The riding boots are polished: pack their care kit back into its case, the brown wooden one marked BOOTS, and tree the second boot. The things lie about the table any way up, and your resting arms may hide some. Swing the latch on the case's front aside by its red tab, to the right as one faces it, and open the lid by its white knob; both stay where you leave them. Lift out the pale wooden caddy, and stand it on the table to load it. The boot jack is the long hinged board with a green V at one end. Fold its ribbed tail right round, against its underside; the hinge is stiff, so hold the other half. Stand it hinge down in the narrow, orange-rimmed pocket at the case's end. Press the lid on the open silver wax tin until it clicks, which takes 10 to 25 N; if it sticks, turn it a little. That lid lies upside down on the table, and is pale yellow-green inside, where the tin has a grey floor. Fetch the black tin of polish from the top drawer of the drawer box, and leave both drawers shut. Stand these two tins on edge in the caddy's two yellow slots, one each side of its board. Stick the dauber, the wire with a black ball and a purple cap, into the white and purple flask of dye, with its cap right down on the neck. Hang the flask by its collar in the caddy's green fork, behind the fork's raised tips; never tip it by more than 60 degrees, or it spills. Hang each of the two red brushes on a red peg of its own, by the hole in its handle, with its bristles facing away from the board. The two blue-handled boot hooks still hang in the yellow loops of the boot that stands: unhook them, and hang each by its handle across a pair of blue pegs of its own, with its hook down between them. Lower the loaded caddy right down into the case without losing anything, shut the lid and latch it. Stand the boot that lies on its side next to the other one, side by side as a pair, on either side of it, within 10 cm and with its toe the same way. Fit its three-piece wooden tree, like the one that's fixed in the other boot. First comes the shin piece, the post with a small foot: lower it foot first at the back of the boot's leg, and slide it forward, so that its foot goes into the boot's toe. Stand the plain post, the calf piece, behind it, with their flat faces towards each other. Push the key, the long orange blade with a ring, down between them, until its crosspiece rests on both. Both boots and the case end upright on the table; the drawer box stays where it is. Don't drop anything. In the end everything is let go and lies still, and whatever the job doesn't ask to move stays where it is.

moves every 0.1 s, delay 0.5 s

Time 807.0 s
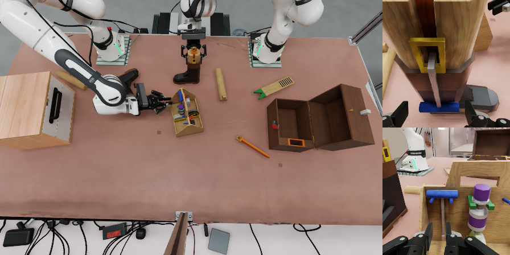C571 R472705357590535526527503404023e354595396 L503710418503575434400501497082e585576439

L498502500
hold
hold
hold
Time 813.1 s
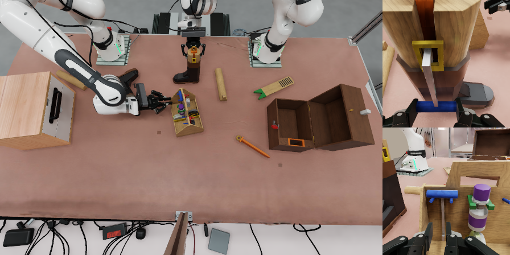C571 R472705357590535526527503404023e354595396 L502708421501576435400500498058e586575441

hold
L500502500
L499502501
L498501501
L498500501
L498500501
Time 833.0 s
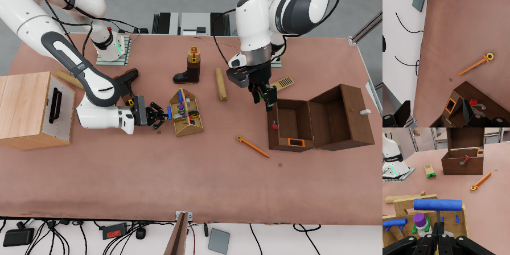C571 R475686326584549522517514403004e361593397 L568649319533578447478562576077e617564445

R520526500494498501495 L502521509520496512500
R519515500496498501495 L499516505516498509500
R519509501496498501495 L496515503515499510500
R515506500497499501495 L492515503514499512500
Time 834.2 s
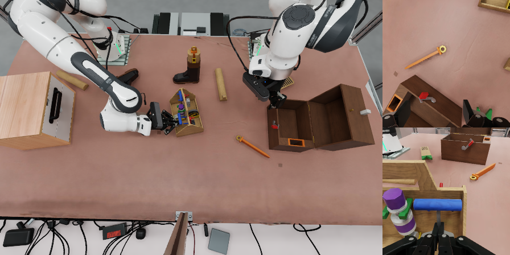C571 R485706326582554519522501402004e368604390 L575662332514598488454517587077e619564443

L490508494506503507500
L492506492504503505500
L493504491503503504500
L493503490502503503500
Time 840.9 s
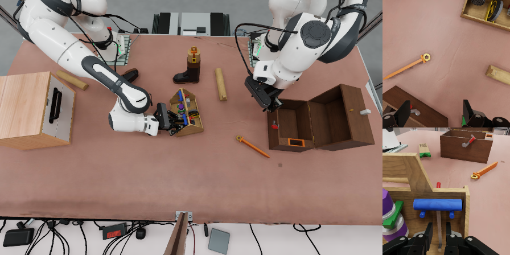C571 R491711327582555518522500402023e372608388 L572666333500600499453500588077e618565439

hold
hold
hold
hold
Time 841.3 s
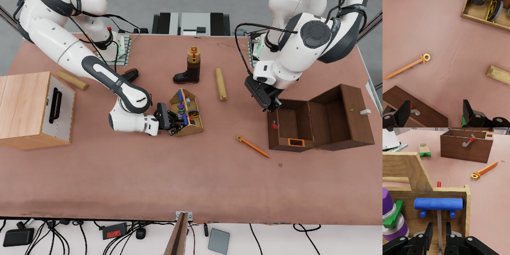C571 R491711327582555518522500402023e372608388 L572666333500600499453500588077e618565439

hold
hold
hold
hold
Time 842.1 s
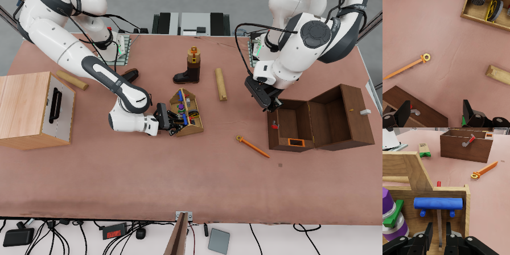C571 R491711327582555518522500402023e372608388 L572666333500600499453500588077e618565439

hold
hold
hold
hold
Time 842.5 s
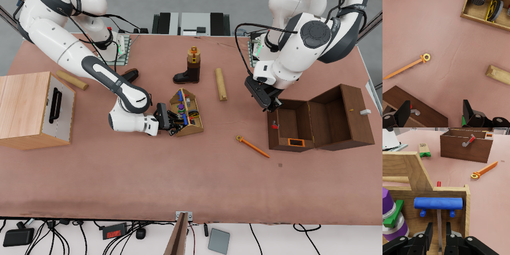C571 R491711327582555518522500402023e372608388 L572666333500600499453500588077e618565439

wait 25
R494496499 L506506507501500499500
R488492497 L512512514502500497500
R483489496 L520518524503500495500
R481486497 L525520532504500493500
R482486500 L526518535503500493500
R484486501 L528514539504500492500
R485487502 L529511542504500491500
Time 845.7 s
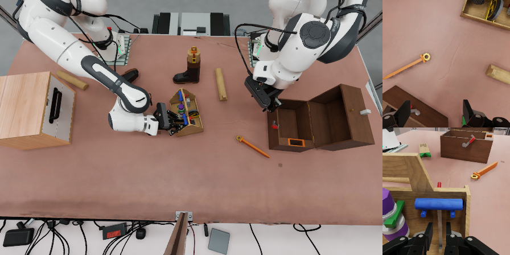C571 R491710327582555518522500402023e371608388 L572667333501600500453500588077e618565439

R486487502 L529509545504501491500
R487488502 L530509548505501489500
R488488502 L531508549506501488500
R489489502 L531508549506500488500
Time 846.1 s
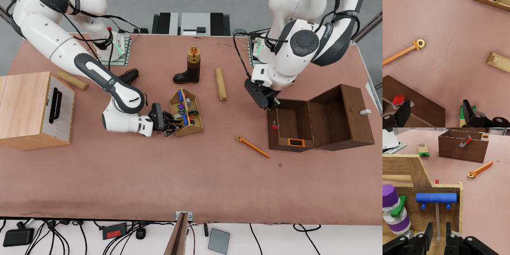C571 R485707324582555517521499402023e369605389 L578675340508600505453500588077e618565439

R493491503 L531509547507500488500
R497493503 L532510546507500487500
R500495504 L532510545507500487500
R501496504 L531513544507501487500
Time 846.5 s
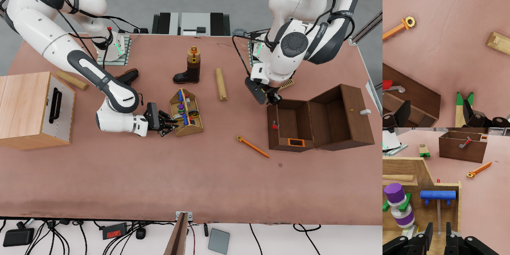C571 R481705324581555517521499402023e367603391 L585680348517598508454501589077e619564442

R501496504 L530514543506501487500
R501496503 L530516542506501488500
R501496502 L529519539506500488500
R500497501 L529522537506500489500
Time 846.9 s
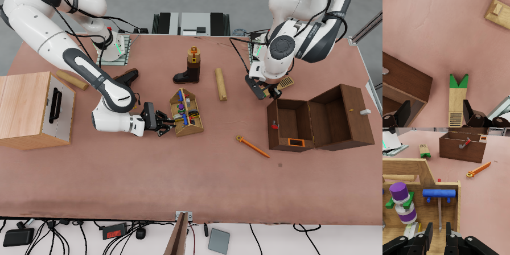C571 R478703323581556517521499402023e365601392 L594687361531594515455500589077e620564445

L528525534506500489500
L526530530506500490500
L524535526506500492500
L521537521505500493500
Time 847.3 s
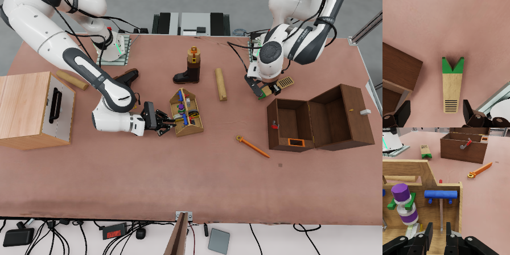C571 R479703324581555518521500402023e365601392 L601692371541589520456501590077e620564445

L515528515504500495500
L514526511502499497500
L512522507
L513521506501499499500
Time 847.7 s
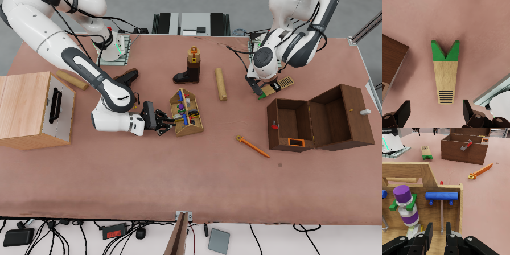C571 R479702324582555518522500402023e365600392 L611701382551582524456501590077e618564443

L513518506
L512516506
L509511504
L508509503
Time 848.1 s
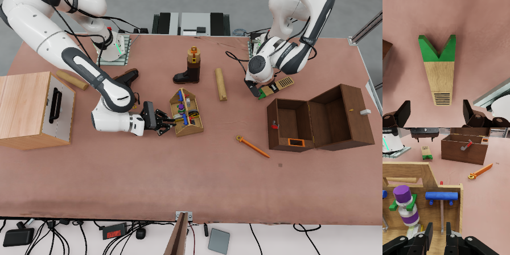C571 R479702324582555518522500402023e365600392 L614710386556579526457500590077e616566437

L508508502
L509508503
L509509503
L509510504
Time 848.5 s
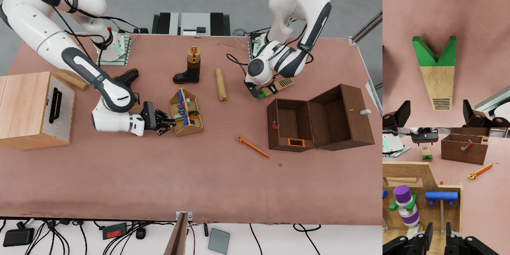C571 R479702324582555518522500402023e365600392 L617716388556578527457500590077e614567433

L508508503
L507506502
L507503502
L506501501
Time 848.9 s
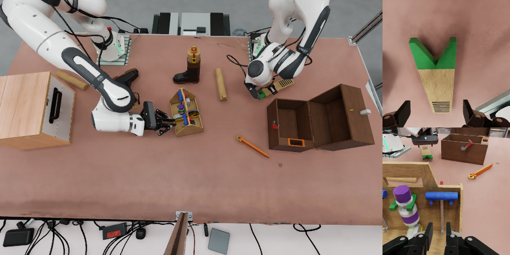C571 R479702324582555518522500402023e365600392 L617718388557578527457500590077e614568431

L506500501
L506500501
L505500501
L503500501
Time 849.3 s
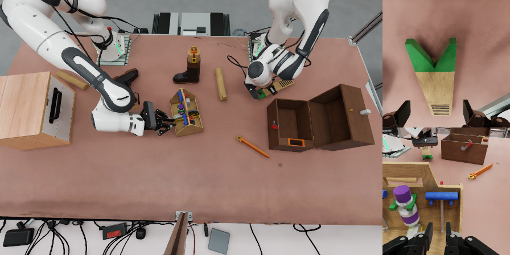C571 R479702324582555518522500402023e365600392 L618720389557578527457500590077e613568430

hold
hold
hold
hold
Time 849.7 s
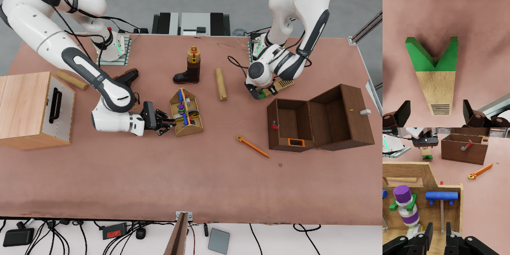C571 R479702324582555518522500402023e365600392 L619720389556578527456500590077e614568429

L506508503
L512516506
L512516506
L514520508
L513520506
L513519505
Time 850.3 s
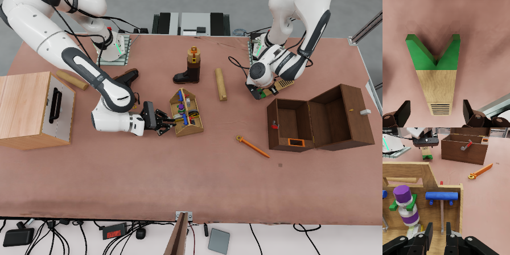C571 R479702324582555518522500402023e365600392 L620721389556578528456500590077e614568429

L511518505
L509514504
L508512503
L507510502
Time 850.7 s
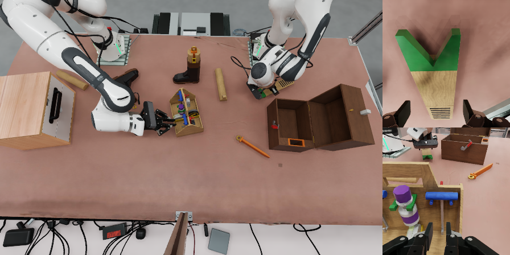C571 R479702324582555518522500402023e365600392 L623725391556578527457500590077e614569427

L507510502
L508510502
L508510503
L506508502
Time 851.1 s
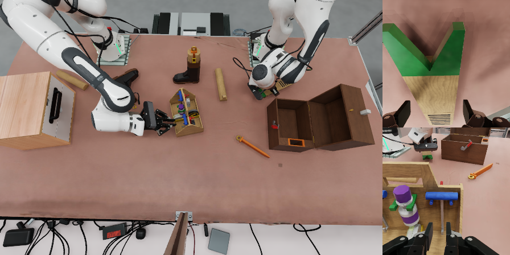C571 R479702324582555518522500402023e365600392 L626729393556578527457499590077e614571423

L504506501
L503504500
L503503500
L503502499
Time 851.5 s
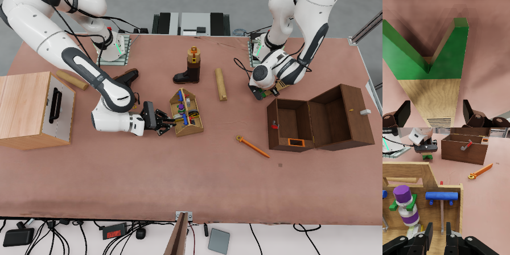C571 R479702324582555518522500402023e365600392 L627731393556578527457499590077e614572422

L503502499
L502502499
L501502499
hold
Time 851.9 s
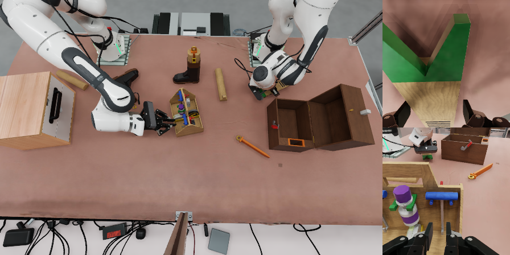C571 R479702324582555518522500402023e365600392 L628733394556578527457499590077e613572420

hold
hold
L499499498
L499499498
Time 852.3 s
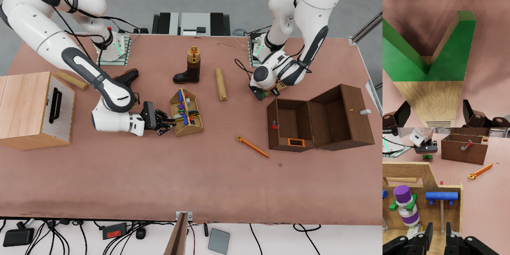C571 R479702324582555518522500402023e365600392 L629733394556578528456500590077e613572420

hold
hold
hold
hold
hold
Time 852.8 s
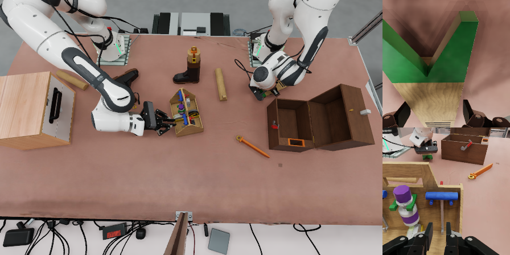C571 R479702324582555518522500402023e365600392 L629733394556578528456500590077e613573420

L500500501500500499460
L500500501500500499460
L500500501500500499460
L500499500500500499460
L500499500500500499460
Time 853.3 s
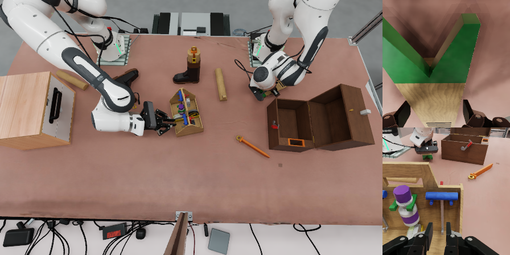C571 R479702324582555518522500402023e365600392 L629733394556578527456500590077e613573420

L500499500500500499460
hold
hold
hold
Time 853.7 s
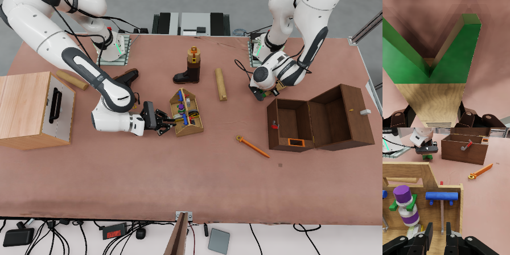C571 R479702324582555518522500402023e365600392 L629733394556578528456500590061e613573419

hold
hold
hold
hold
hold
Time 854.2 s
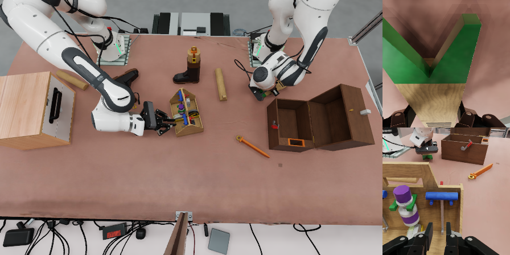C571 R479702324582555518522500402023e365600392 L629733394556578528456500590061e613573419

R501489500500499500500 L500489497
R501478500500498499500 L500479494
R503457502500495499500 L499465490
R504438504501493499500 L497454488
R506423507501489499500 L491443489502501506490
R506417510501487499500 L485437493503501509490
R509419514501483498516 L475431494505502513490
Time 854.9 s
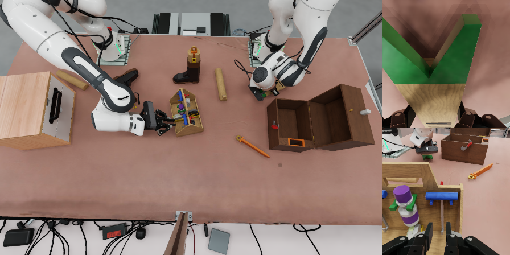C571 R479702324582555518522500402023e365600392 L629733394557578528456500590061e613573419

R513425517501480497516 L466427494507504517490
R514443516502480497515 L462434494507505518490
R515460513502481497500 L461443494506505519490
R517472511502483497500 L462452495506505519490
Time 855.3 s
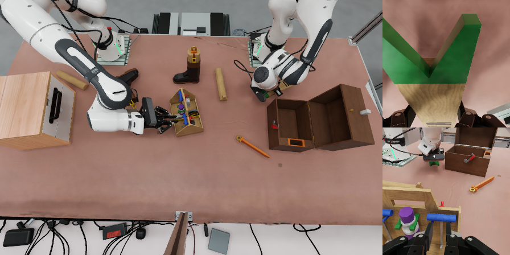C571 R482687325582552524529499404023e366597394 L630723388559576528457501590061e615570426

R513485505503487497500 L470467498505504515490
R514493504503488496500 L469470497506505516490
R513497504504487495500 L465470496506505517490
R515497506503485495500 L460467494506506519490
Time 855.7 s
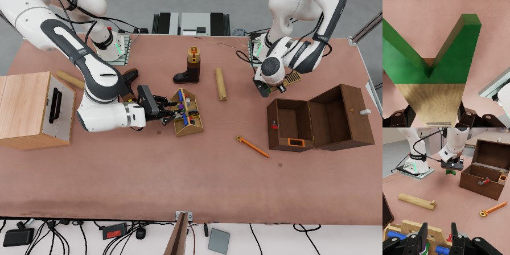C571 R486667329579549537544497410039e367594397 L623707385553579530459492591061e619565440

R512497503502488496500 L468472496504504516490
R512504503502488495500 L467470495504505517490
R512511504502488495500 L464469496504506519490
R511516505502487495500 L460467494505507521490
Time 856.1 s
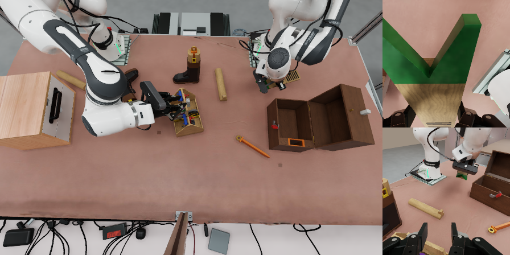C571 R491660334574546549557495418039e371599394 L614695382543584532466483593061e622564447

R510519503501489495500 L457465493504508522490
R508520501501491496500 L455465491503509523490
R505517499500493497500 L457468492503508522490
R500510498500495498500 L456468492502509523490
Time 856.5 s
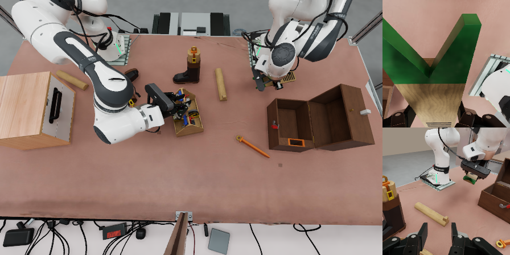C571 R496661337570541558566495425039e376607389 L605688379535587533473475593061e622563448

R497503497499497499500 L455468492502509523490
R495499497 L459470493502509522490
R494497498498497500500 L457470492501509522490
R494497499498497500500 L455469491500510523490
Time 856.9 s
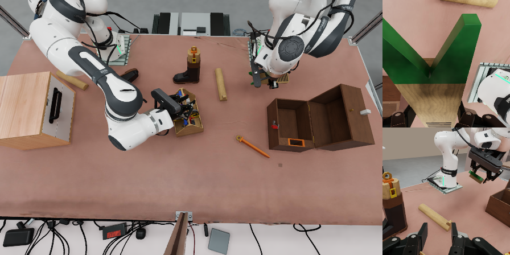C571 R500666339566537565572493431039e381617386 L595681376524591534485468594061e623563449

R494498500499497500500 L459472492500509522490
R496499499 L458472491500510522490
R498500499 L456472491499510523490
L460474491499509521490
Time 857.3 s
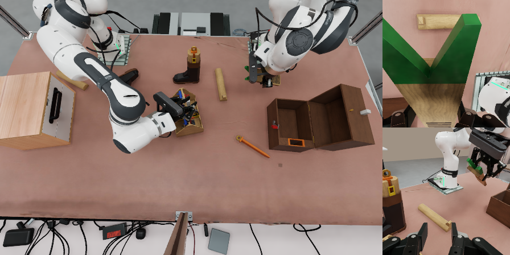C571 R501669339566536566573492432039e383621385 L585675373513593534497466594061e623563449

R501502500 L458474490498510522490
L455473488498510523490
L460477488498509521490
L457477486497509522490
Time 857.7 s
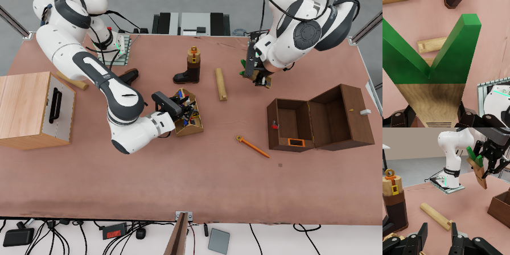C571 R500668338564537567574492434039e383621385 L572668370499594534513467593061e623563449

L454477484495510524490
L459480484495509521490
L457479483494509522490
L454477483494510523490
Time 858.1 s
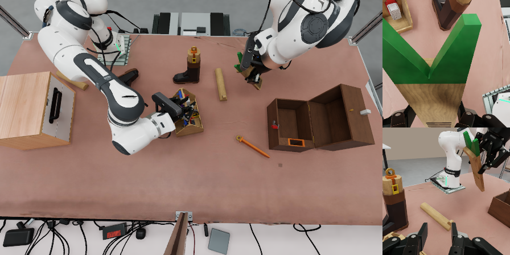C571 R500669338564536568575492434039e384622385 L562661369488593534527471592061e623563449

L461480484494508521490
L459479484493509522490
L456477483492509524490
L464480484493507520490
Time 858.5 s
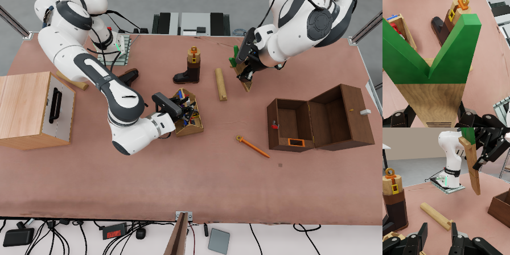C571 R500669338564536568575491434039e384622385 L553657368477591533539477589061e622563448

L462480484492508521490
L459479483491509523490
L466482484492506519490
L466483484491506520490
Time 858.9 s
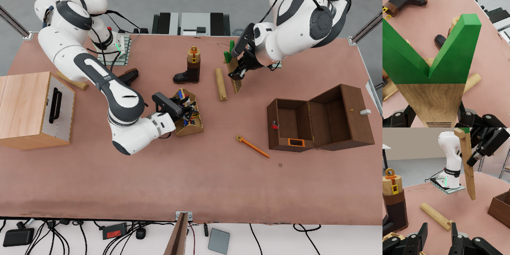C571 R500668338564536568575491434039e384622385 L542652366465588532551489585061e621564447

L467484485491506520490
L468484485491506520490
L471489486491505518490
L474492485492504516490
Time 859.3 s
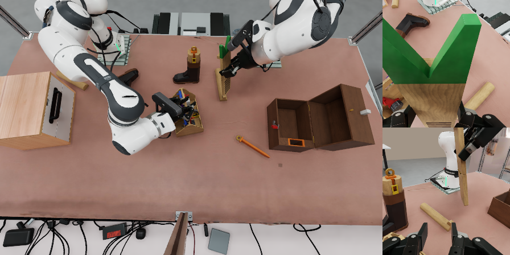C571 R500668338564536568575491434039e384622385 L532648365454583532560503580061e620564446

L477493486493503515490
L480494486493502514490
L484493486494501512490
L486494487494500511490
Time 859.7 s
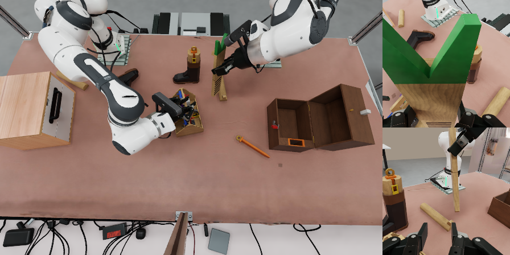C571 R500668338564536568575491434039e384622385 L524646364445578531565516574061e619564445

L486495487494500511490
L486495488494500511490
L488496488495499511490
L491495489496498509490
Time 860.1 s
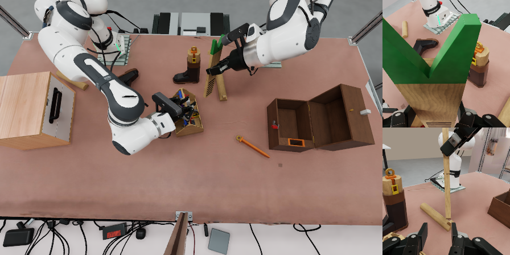C571 R500668338564536568575491434039e384622385 L519647364440574531567525570061e618564443

L494494489496497508490
L495493489497497507490
L496492490497497507490
L496492490497497506490
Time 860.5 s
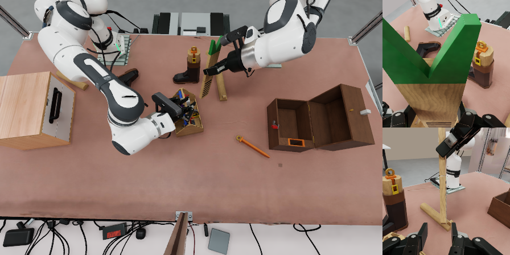C571 R500668338564536568575491434039e384622385 L516647363438572531568530567061e617565442

L498494492497498505490
L499495495498498503490
L500496498
L501497501
